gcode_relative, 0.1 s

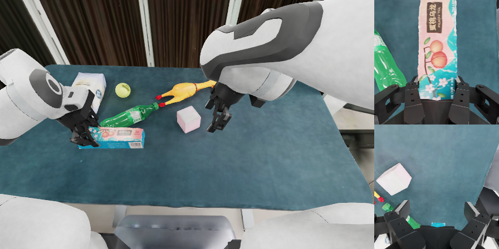R 357 -95 221, -2 34 -94, -100 -3 1, 85. L 336 270 126, 2 -34 -94, -100 -3 -1, 44. Camera -69 -33 729, 62 1 -79, 4 -100 2

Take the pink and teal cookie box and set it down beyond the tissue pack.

T1 G91 G1 X-0.3 Y0.9 Z0.1
T2 G91 G1 X-1.8 Y13.2 Z-6.2 A0.0 B0.0 C0.0 S3.4
